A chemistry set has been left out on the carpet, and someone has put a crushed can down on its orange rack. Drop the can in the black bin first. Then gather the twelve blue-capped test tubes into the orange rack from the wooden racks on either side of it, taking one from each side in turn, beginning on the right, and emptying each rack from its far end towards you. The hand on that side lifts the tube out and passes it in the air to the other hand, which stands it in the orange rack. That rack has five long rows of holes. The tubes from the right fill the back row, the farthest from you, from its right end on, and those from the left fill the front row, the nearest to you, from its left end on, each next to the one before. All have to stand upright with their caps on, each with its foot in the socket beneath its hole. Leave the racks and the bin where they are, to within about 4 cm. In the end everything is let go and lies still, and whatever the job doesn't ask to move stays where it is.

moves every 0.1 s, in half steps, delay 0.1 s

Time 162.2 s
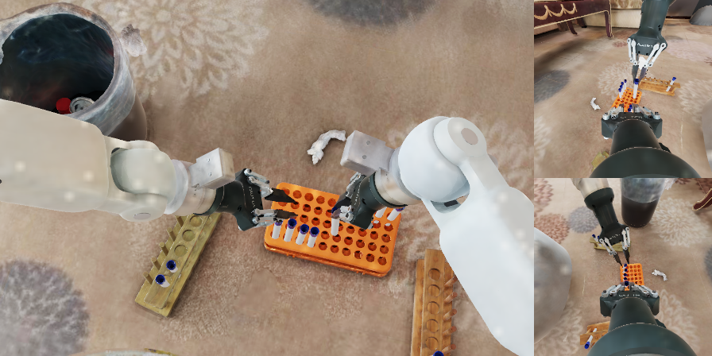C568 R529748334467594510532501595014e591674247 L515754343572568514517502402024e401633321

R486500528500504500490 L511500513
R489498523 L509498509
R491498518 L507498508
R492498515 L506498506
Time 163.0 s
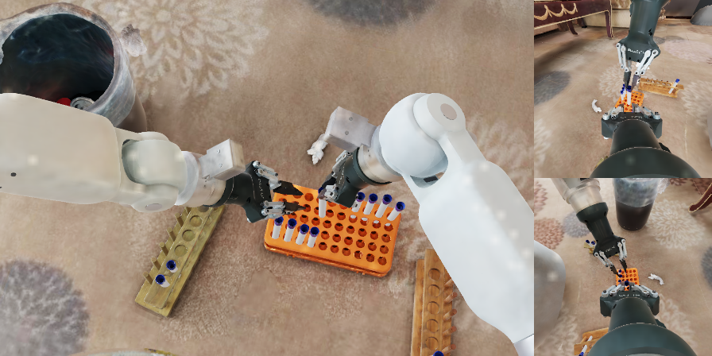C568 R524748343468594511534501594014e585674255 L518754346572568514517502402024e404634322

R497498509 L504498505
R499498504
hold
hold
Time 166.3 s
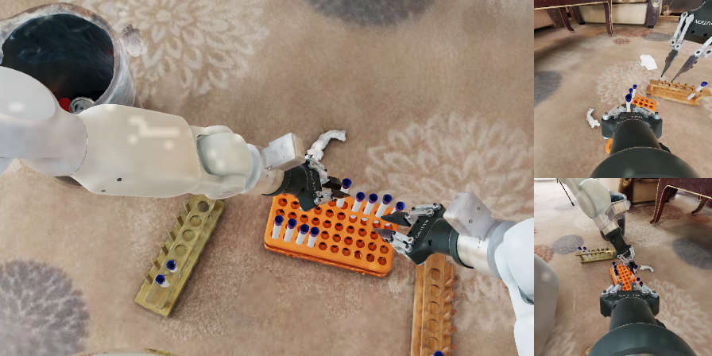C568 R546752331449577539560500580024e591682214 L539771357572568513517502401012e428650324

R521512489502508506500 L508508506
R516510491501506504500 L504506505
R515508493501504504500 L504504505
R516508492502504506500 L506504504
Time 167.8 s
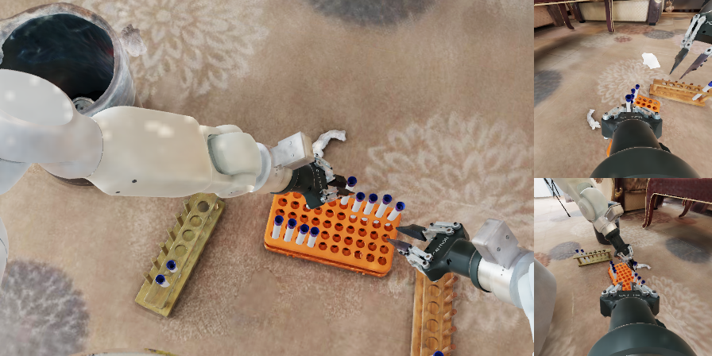C568 R551755328446571545566502575024e590683206 L542774359571569514517502402012e432652323

hold
L501510502498500494490
L501518502497500491490
L497530503498498494490
L501528502
L507530502501500502490
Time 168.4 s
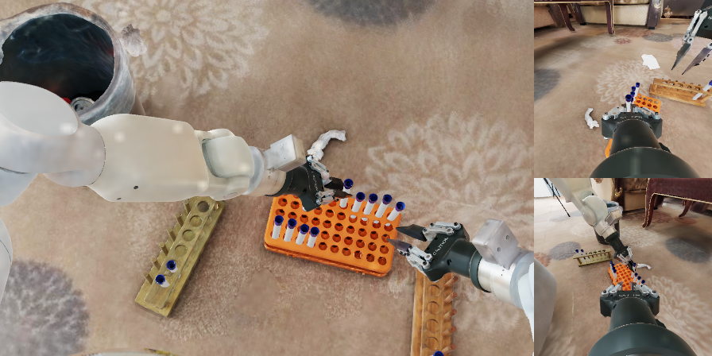C568 R551755328446571545566502575024e590683206 L541777359573567513518500402012e433656321

L505532503
L504522501
L500520500501500504490
L502520499
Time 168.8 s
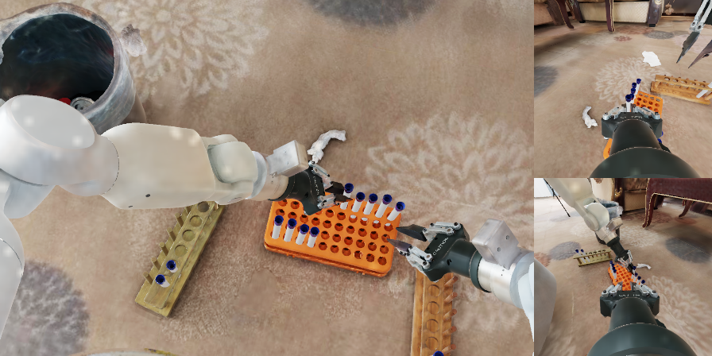C568 R551755328446571545566502575024e590683206 L542782359572568513518501402012e436659320

L503520497e508520487
L499518498
L501514502
L504514501
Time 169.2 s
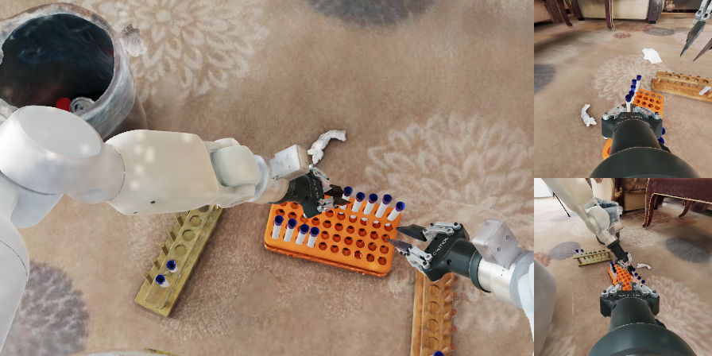C568 R551755328446571545566502575024e590683206 L541786359572568513517501402012e438662318

L504516499
L502512499
L503506501
hold
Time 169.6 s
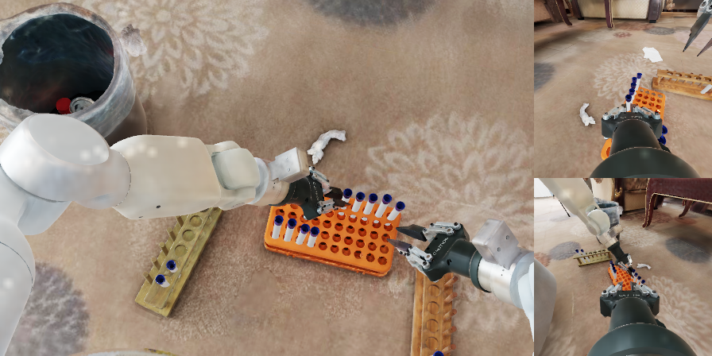C568 R551755328446571545566502575024e590683206 L542788359572568513517501401012e439663317

hold
hold
hold
hold
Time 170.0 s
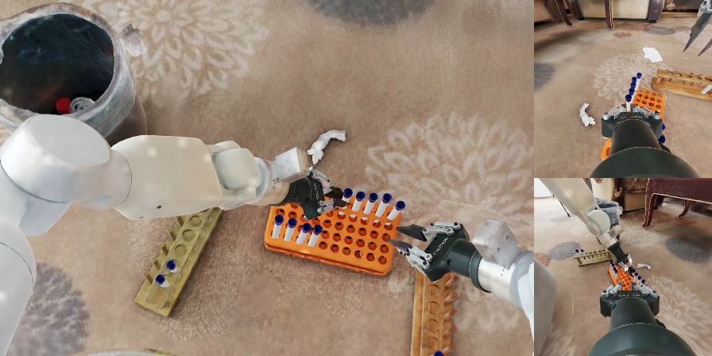C568 R551755328446571545566502575024e590683206 L542788359572568513517501402012e440664317

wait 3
L499500498500500500514
L499500498500500500514
L499500498500500500512
L497498499
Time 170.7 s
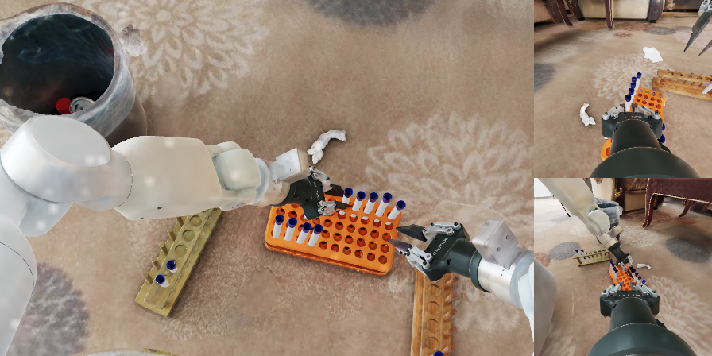C568 R551755328446571545566502575024e590683206 L542788359572568514517501402022e439664317

L487488498
L477478499
L454454496501504504500
L441434486501508508500
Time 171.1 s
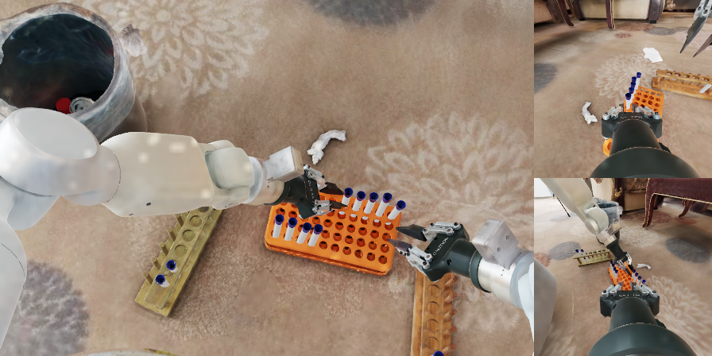C568 R551755328446571545566502575024e590683206 L538785358571569514517502402024e434660318

L429422484499514511500
L430422475500518513500e413426516
L434440472500516513500e423442504
L442454471501512508500
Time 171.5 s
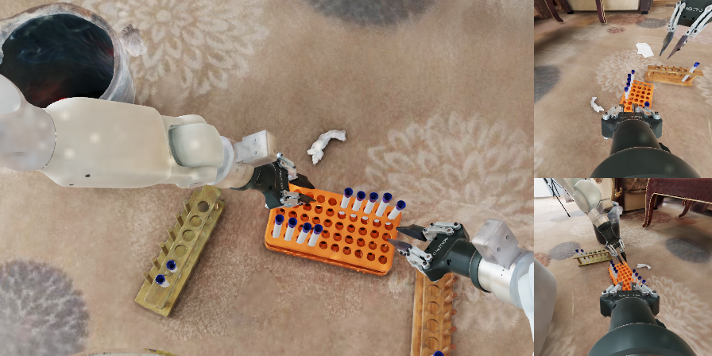C568 R551755328446571545566502575024e590683206 L523773356565575508508504400024e419646323

L446464470501512508500
L438480466499512511500
L437486464499512511500
L437492462501512508500
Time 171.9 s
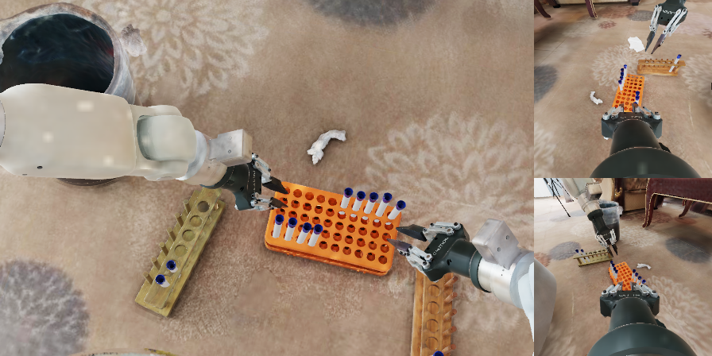C568 R551755328446571545566502575024e590683206 L511767350560580503499505400024e408638323

L435494465501512508500
L435496463499512511500
L435494465499510511500e456480483
L437494462501510510500e455484479
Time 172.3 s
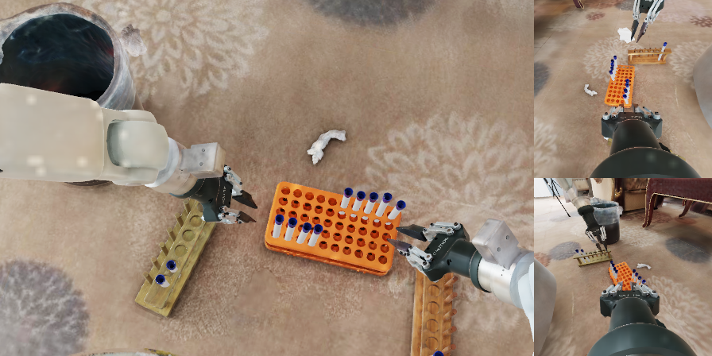C568 R551755328446571545566502575024e590683206 L497766343554584499490505401024e401632321

L437494462501510508500
L441494461499512509500
L435496465499510511500
L435498465501510510500
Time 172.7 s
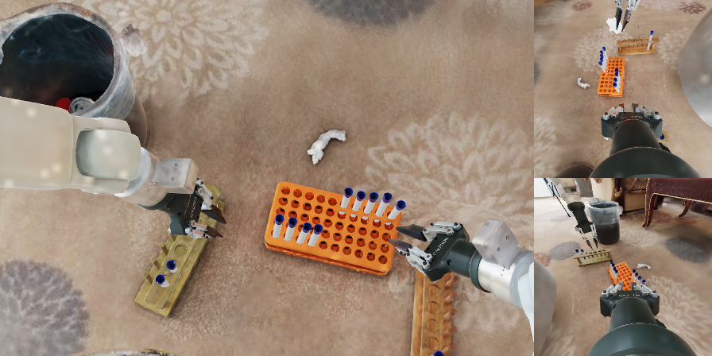C568 R551755328446571545566502575024e590683206 L484766336548588495482504402024e393629317

L437500462501510508500
L462500475499506504500
L470502480499506504500
L466504482500508506500
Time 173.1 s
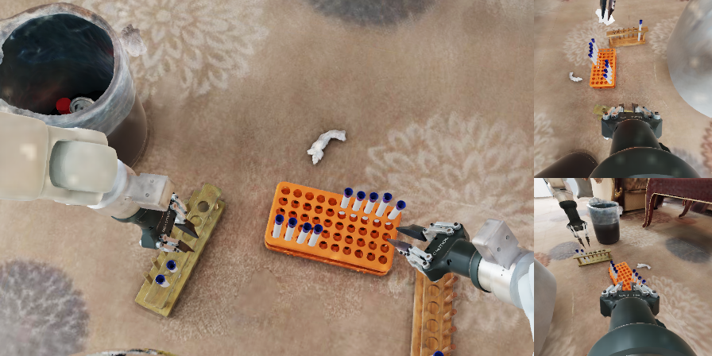C568 R551755328446571545566502575024e590683206 L474766330543590493476504403024e388625314

L461506479500506506500e480500484
L469506483499504504500e480502484
L478504484499502503500
L484502491501502502500
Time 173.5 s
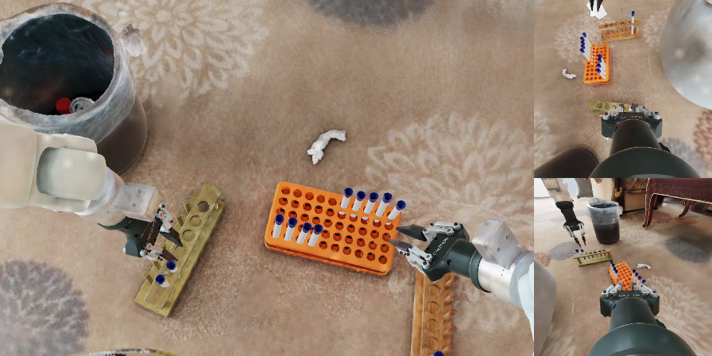C568 R551755328446571545566502575024e590683206 L467768327539592491472503404024e385625312

L486502490501504502500
L486502490
L487502492
L485504492499502503500
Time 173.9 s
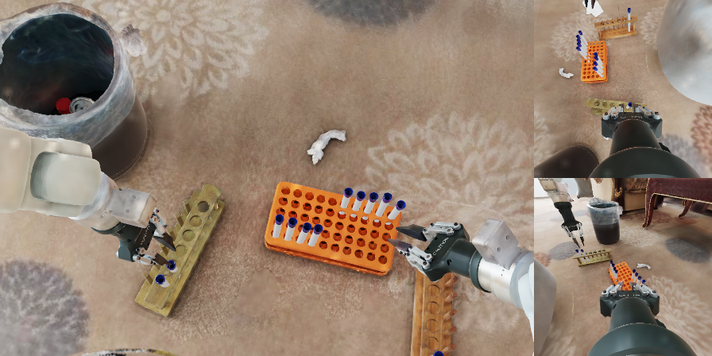C568 R551755328446571545566502575024e590683206 L464768325537592491470503405024e384625311

L487504492
L492502496
hold
hold
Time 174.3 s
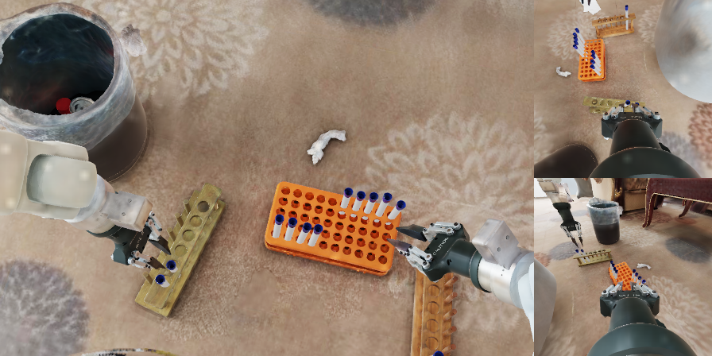C568 R551755328446571545566502575024e590683206 L462769324536593490469502405024e384624311

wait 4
L502510499
L504518499
L507528496
L509530497
L510526499
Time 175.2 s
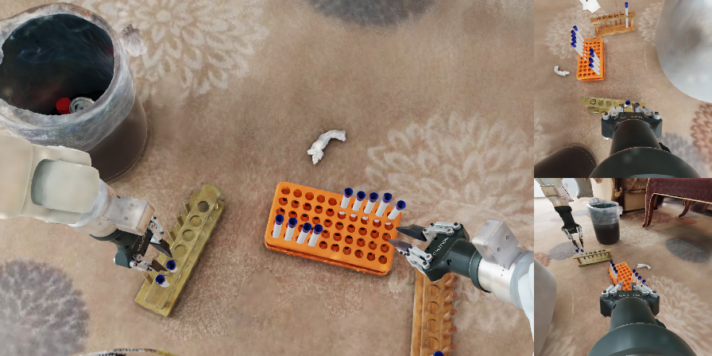C568 R551755328446571545566502575024e590683206 L463773323536593490469502405024e386627312

L511522501
L507514502500500500475
L504506501500500500475
L503502503500500500484
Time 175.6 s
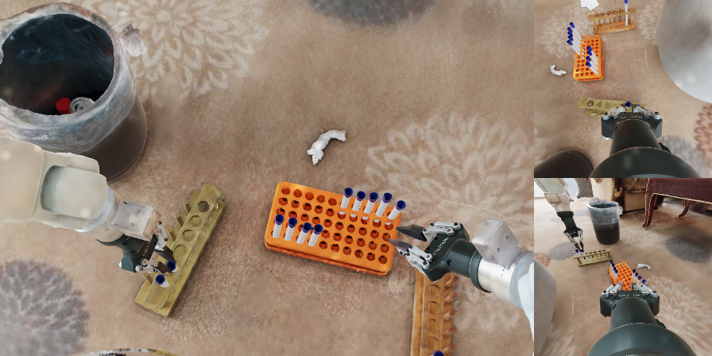C568 R551755328446571545566502575024e590683206 L464776323536593490469502405015e388629314

L503502501500500500486
L503486501500500500486
L503470501500500500486
L503444501
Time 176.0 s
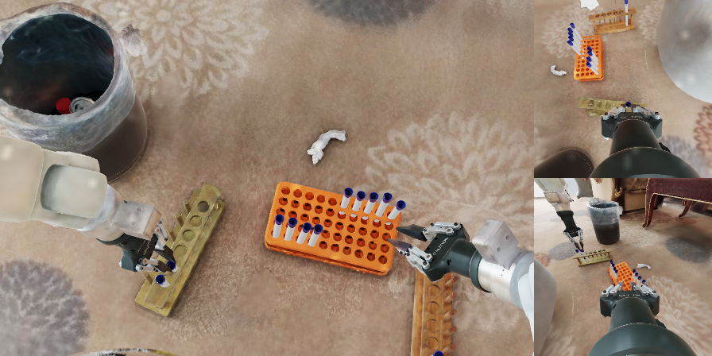C568 R551755328446571545566502575024e590683206 L464775323536593490469502405015e387628313

L502430499
L504438499e463474472
L505438496e465478470
L507430496
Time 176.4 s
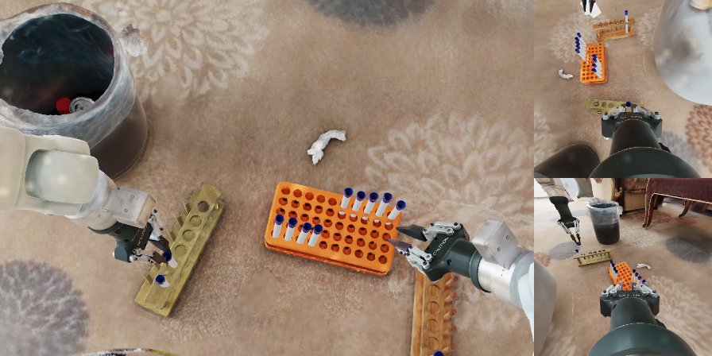C568 R551755328446571545566502575024e590683206 L464763323536593490469502405015e381622309

L508434499
L531446492
L551456481
L564458477501500497490
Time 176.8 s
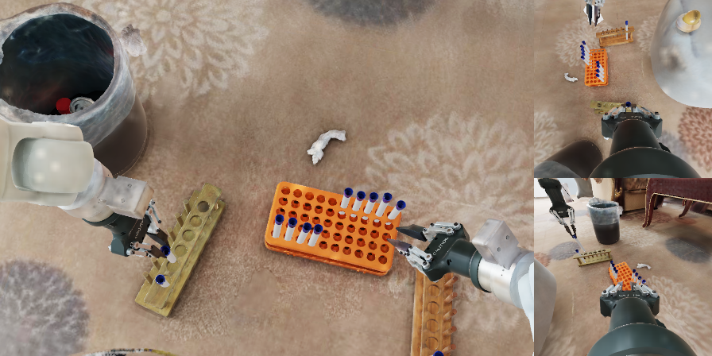C568 R551755328446571545566502575024e590683206 L466752322535593490470502405015e378618306

L570474487
L575490496
L578496501500500500490
L545500502
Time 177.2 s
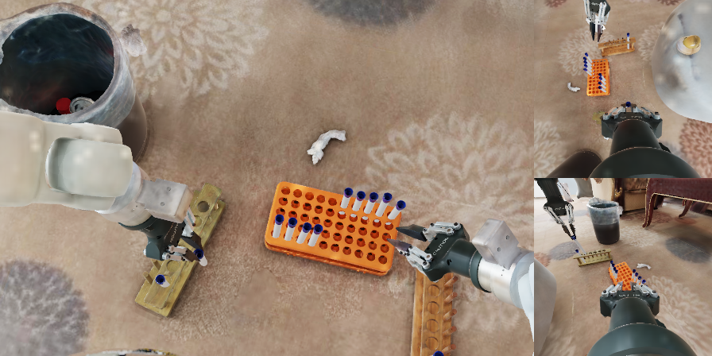C568 R551755328446571545566502575024e590683206 L480748320536593491470502405015e383619311

L546500512e531516523
L556502521
L576498525
L546500518
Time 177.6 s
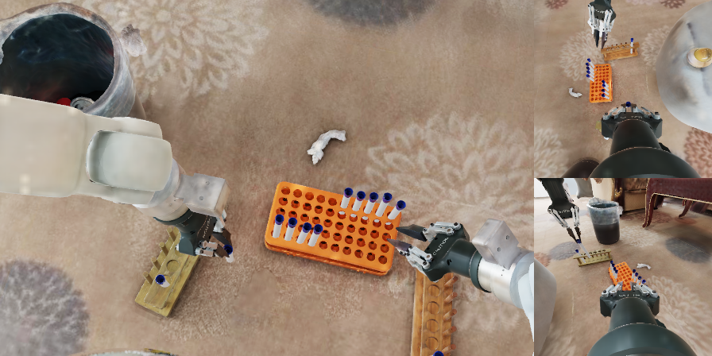C568 R551755328446571545566502575024e590683206 L491748322536593491470502404015e391623317

L546500518500498500490
L558502521
L576498525e570502538
L546500518e549490528
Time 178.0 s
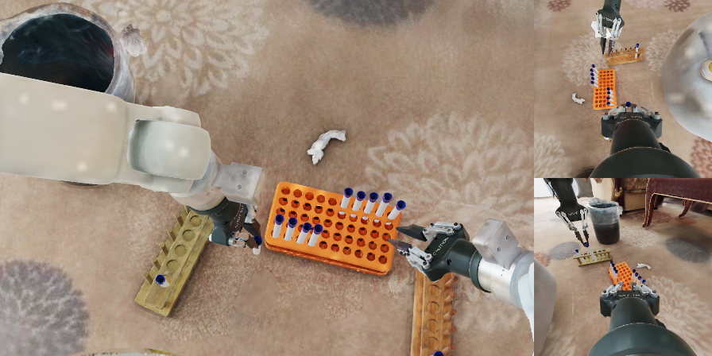C568 R551755328446571545566502575024e590683206 L500748325536593491471502404015e399625322

R498500501 L543500521
R497500503 L554502522500498500490
R493500504 L574498526
R493500504 L546500518e553490520
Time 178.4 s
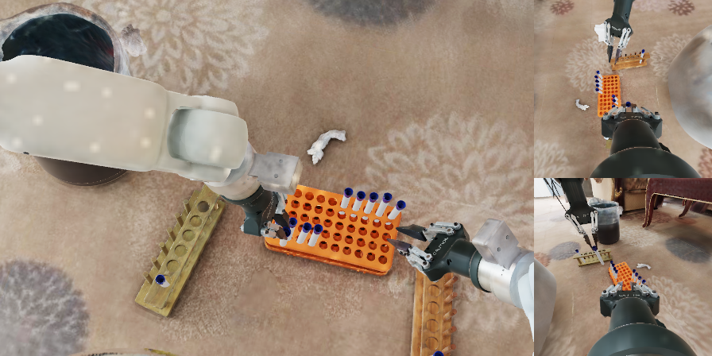C568 R551755328446571545566502575024e590683206 L513747329537593491472502404015e411625327

R487502506 L546500518e558484521
R484502509 L553502525501498502490
R479502511 L573500528
R486500509 L547500520
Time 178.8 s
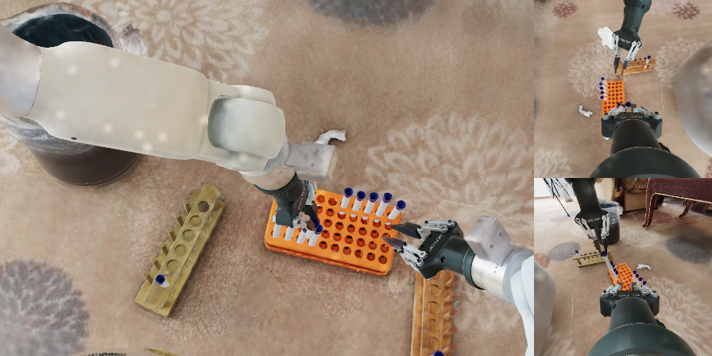C568 R549755329446571545566502575024e589684207 L522748332537593491472502404015e421624331

R486500509 L539500516e552484510
R486500509 L539502515e556480511
R484500509 L545498521
R488500508 L534500518
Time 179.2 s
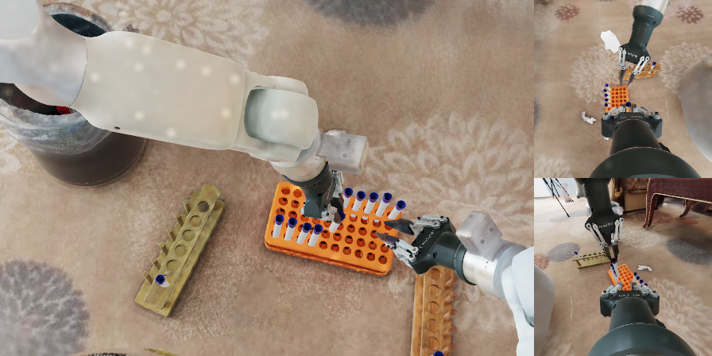C568 R546756331446571545566502575024e588684209 L533747336537593491473502404015e433623333

R492500507 L527500512
R493500504 L523500507e535484503
R493500504 L519500506e535478503
R493500504 L514500510
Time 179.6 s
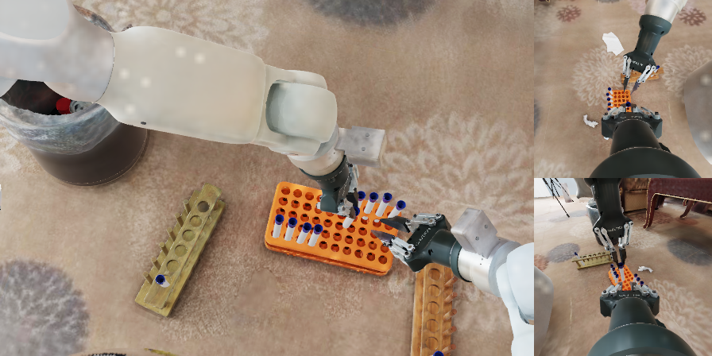C568 R545756331446571545566502575024e587685210 L539748338537592491473501404015e439622333

R493500504 L513500508
R495502504 L515500506501498502490
R495500504 L514500504
R497500503 L513500502e522486501
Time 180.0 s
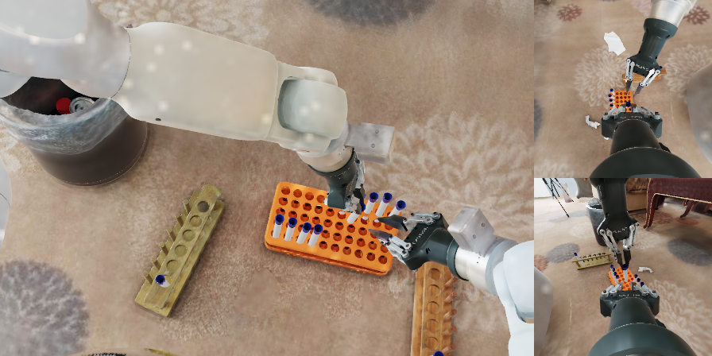C568 R544756332446571545566502575024e587685210 L541748339536593492473502404015e443620333

R496500501 L509500501e517486501
L501500504
hold
hold
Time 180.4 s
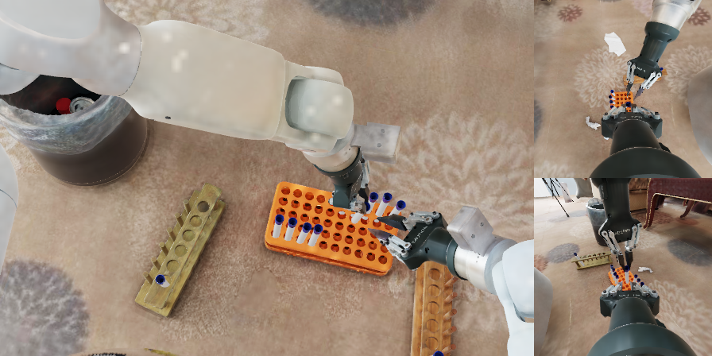C568 R544756332446571545566502575024e586685210 L542748339536593492474502404015e445619334

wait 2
R496500506504500501500
R492502509508500504500
R489504510510500505500
R492506513512500504500
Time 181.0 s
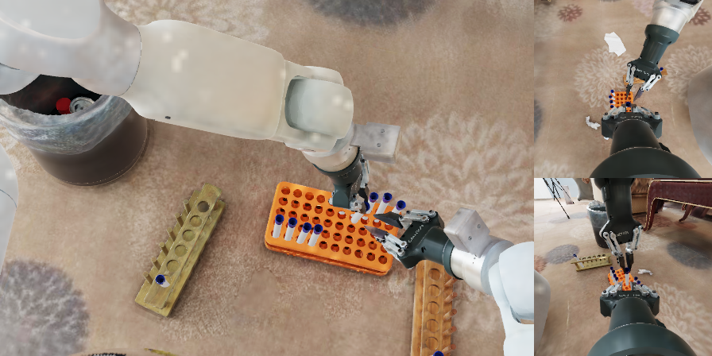C568 R542756334445568548566500575024e585686210 L542748339536593492474502404015e445619334

R487508517512500504500
R485510518510500505500 Le509486501
R482510516 Le511484501
R484510516
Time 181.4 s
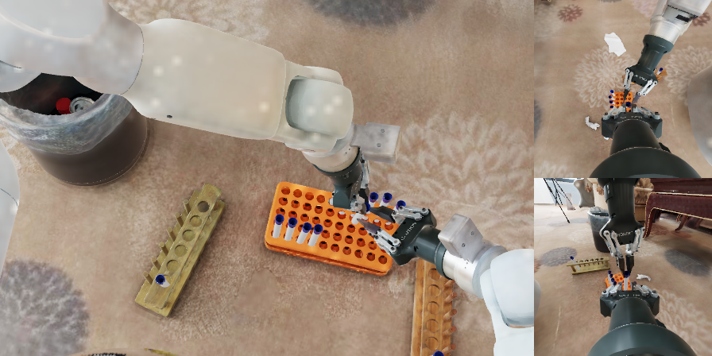C568 R539757337443563553566496575024e582688210 L542748339536593492474502404015e446618334

R489502512500500500476
R497500505500500500476
R501500502500500500484
R501500502500500500488
